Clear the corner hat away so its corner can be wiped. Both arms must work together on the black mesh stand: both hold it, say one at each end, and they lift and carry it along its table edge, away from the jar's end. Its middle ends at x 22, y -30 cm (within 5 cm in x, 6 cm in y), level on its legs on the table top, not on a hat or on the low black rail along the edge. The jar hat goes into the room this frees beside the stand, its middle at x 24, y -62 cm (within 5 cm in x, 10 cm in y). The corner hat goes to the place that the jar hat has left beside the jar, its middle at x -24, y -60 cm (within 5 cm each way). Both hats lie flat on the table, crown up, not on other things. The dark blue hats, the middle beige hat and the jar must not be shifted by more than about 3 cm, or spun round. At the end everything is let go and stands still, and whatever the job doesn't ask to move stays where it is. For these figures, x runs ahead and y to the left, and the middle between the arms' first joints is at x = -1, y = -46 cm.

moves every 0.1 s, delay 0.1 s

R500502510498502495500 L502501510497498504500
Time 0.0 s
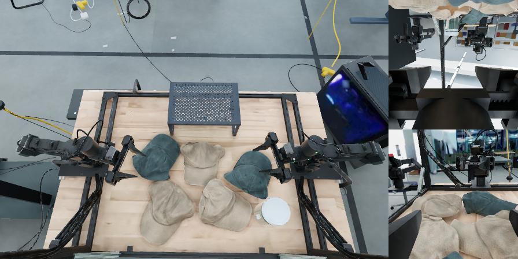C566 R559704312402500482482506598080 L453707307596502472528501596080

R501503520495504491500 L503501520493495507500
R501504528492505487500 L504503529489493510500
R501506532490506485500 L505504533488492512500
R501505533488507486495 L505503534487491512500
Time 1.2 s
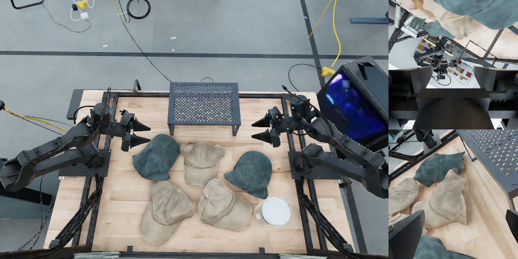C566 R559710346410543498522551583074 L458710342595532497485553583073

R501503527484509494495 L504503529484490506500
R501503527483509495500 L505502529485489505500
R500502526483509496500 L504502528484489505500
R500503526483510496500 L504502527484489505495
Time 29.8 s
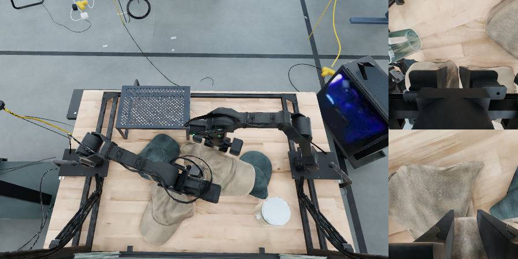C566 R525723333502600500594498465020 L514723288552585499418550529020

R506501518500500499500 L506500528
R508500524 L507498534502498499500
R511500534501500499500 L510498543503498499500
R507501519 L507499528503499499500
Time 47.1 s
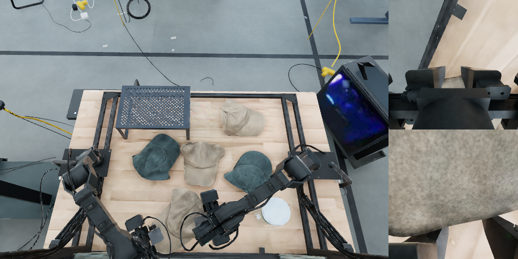C566 R518740267481597516476480595030 L461738245514598511456496590027

R520497485500514500500 L520499512501513497500
R526498480500518500500 L526498516501516497500
R525499481500518500500 L527499518501516497500
R524502484500518500500 L528502519500516497500
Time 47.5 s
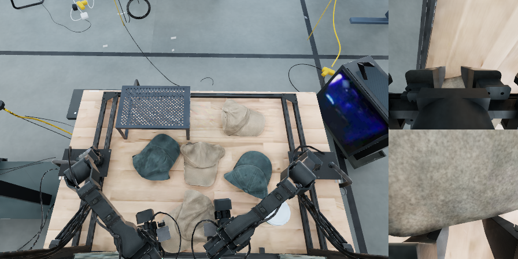C566 R528739260485597520494479598030 L468738249517598508474497596027

R523505485500518500500 L529504519500516496500
R517515489500515500500 L526513516500514496500
R513522492500512500500 L522521513500511497500
R505524497500507501500 L513521507499506498500
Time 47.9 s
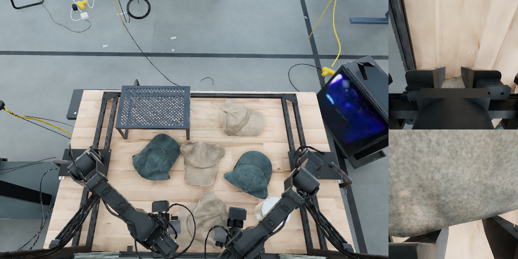C566 R537743254491597523515478596030 L476743256520598504495497600027

R498519500500503502500 L508518503
R496510502 L505509500
R497503502 L505501500
R501498501 L499497500
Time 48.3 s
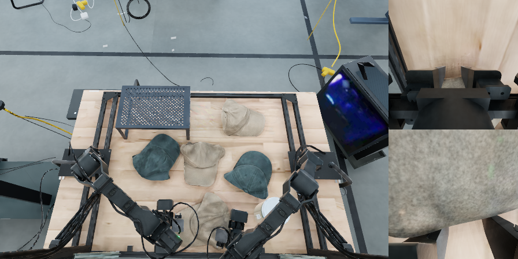C566 R539750253492597524519478596030 L478749257520598502499498600027

R506499501 L494498501
R509498500 L494498501
R513497498 L494499500
R509485499 L497500500
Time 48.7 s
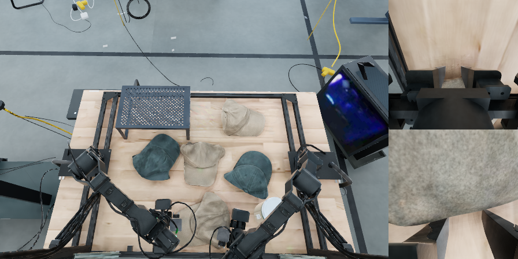C566 R540749254489596524520478596030 L477749258523597502498499600027

R503474500
R501480500
R501482501
R500482501
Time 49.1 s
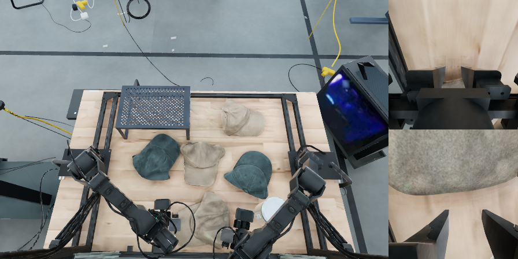C566 R542742254489596524520478596030 L476749258523597502498499600027

R500481500
R501483500
R500487500
R500490500
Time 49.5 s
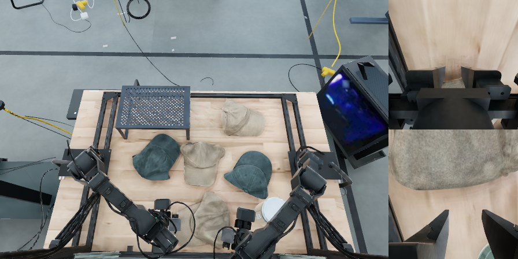C566 R542736253489596524520478596030 L476749258523597502498499600027

R499491500
R500493501
R500494501
R500495501
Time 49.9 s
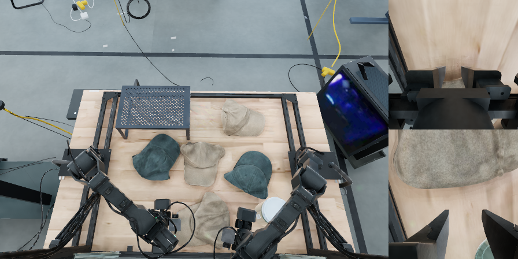C566 R542733253489596524520478596030 L476749258523597502498499600027

R500494500
R501495500
R500496500
hold
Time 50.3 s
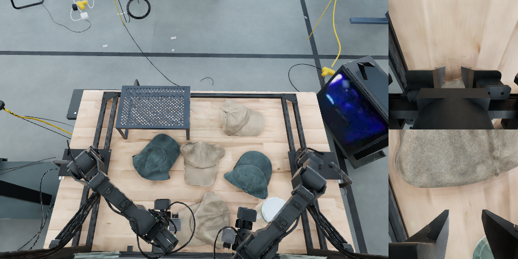C566 R542731253489596524520478596030 L476749258523597502498499600027

hold
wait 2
L508500500
L517500501
L523499500
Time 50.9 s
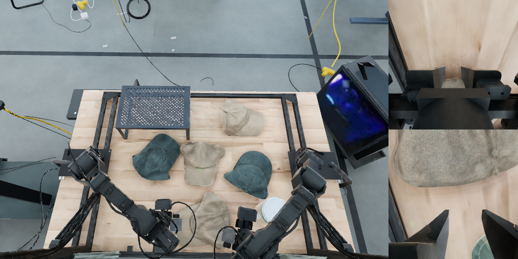C566 R542730254489596524520478596030 L478749258523597502498499600027

L523500501
L524499501
L523499500
L523499500
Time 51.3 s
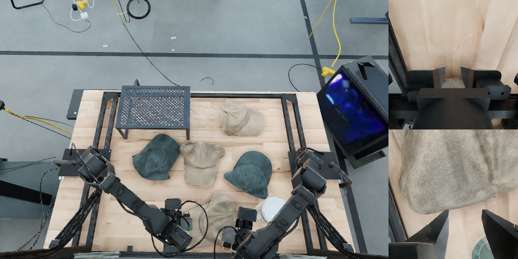C566 R542730254489596524520478596030 L488749258523597502498499600027

L521500500
L518500500
L516500500
L513501500
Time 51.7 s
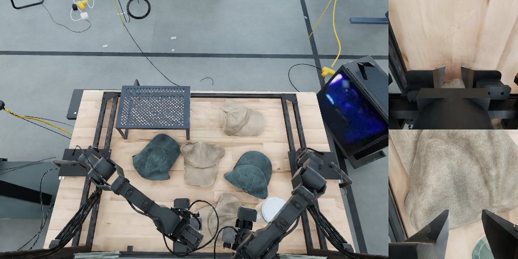C566 R542730254489596524520478596030 L496749258523597501498499600027

L511501500
L508501500
L504500500
L502500500
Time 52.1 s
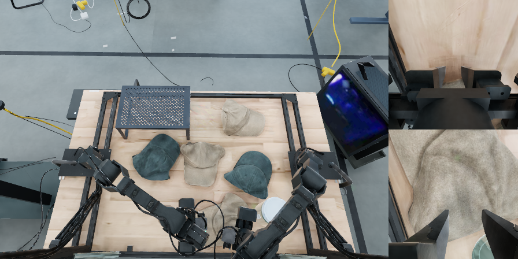C566 R542730254489596524520478596030 L500749259523597501498499600027

L498500499
L496500500
L494500499
L495500499
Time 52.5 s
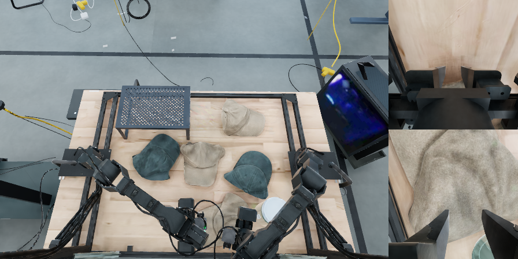C566 R542730254489596524520478596030 L499749259522597502498499600027

L495500500
L495500499
L498499500
L499500499
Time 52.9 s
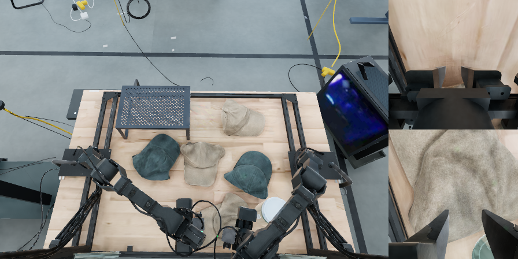C566 R542730254489596524520478596030 L497749258522597501498499600027

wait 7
L504499500
L507499500
L508499500
L504501500
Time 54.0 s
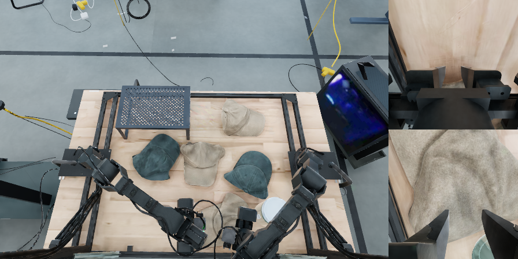C566 R542730254489596524520478596030 L499749258523597501498499600027

L504501500
L504501500
L504501500
L505501500
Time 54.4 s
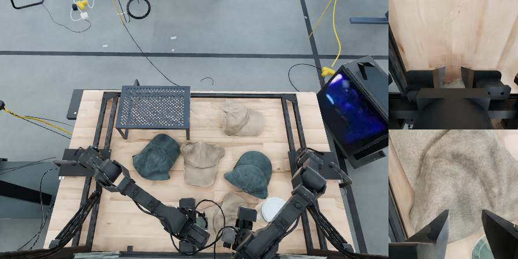C566 R542730254489596524520478596030 L500749259523597501498499600027

L505500500
L502500500
hold
hold
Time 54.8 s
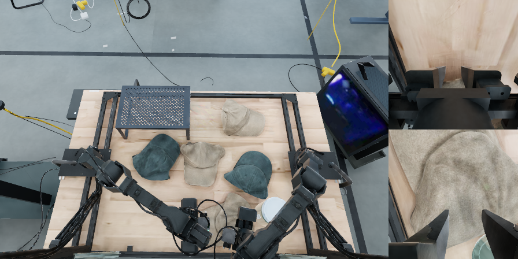C566 R542730254489596524520478596030 L502749259523597501498499600027

hold
hold
R501494501497500502512 L493500499
R502488502495500504512 L485498499
R503481503492500507525 L483484501500500500512
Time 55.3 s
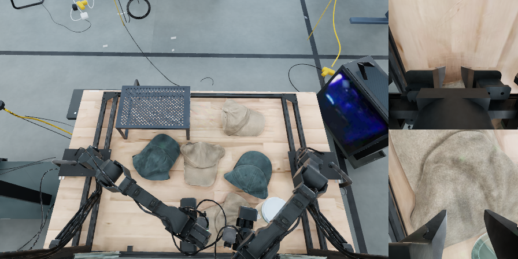C566 R542729254488597522520480596037 L500749259522597501498499600027

R503476503491500509519 L485470504500499500512
R503473503490500510528 L484464511500499499521
R504473504489500510518 L479465516500500499515
R503473505489500510514 L474470521500500500525
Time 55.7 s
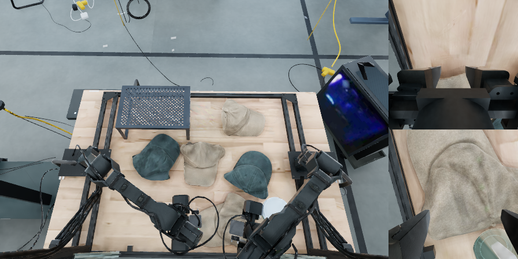C566 R543719255476597510522496598070 L493738261523597501498499600048

R504474504490500510505 L473472524500500500518
R503479503492500508500 L476478522500500500521
R502483503493500507500 L480482518500500500512
R500491502497501504500 L490490510500499500507
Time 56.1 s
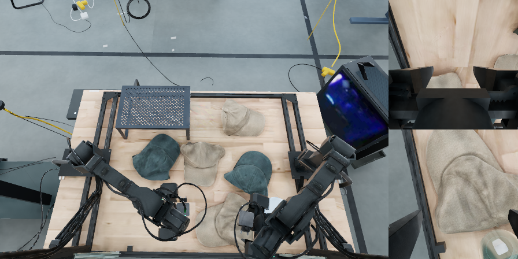C566 R545709256464593497521512597079 L483727269523597501498499600076

R501497500 L497496503
hold
hold
hold
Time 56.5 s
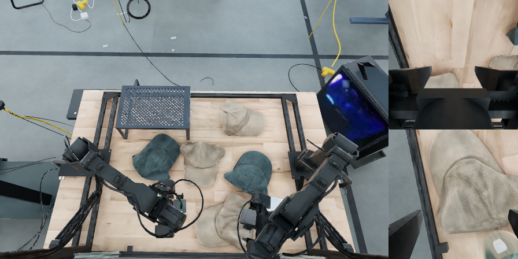C566 R545708257462592495522514597079 L482725271523597501498499600079

hold
hold
hold
hold
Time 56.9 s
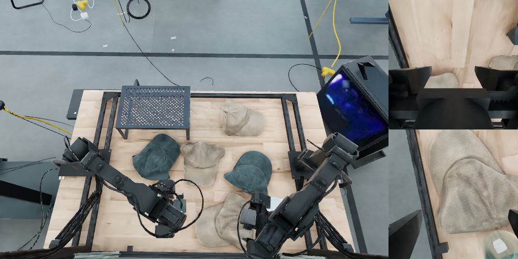C566 R545708257462592495522514597079 L482725271523597501498500600079

hold
hold
hold
hold
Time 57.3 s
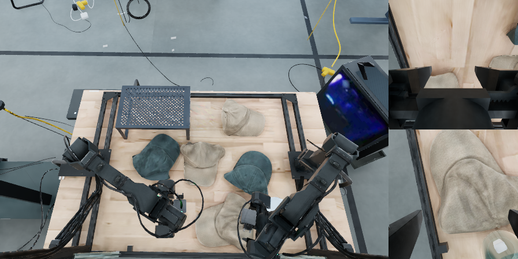C566 R545708257462592495522514597079 L482725271523597501497500600079

hold
hold
hold
hold
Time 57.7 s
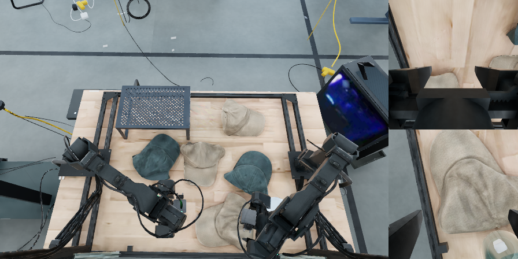C566 R545708257462592495522514597079 L482725271523597501497500600079

done
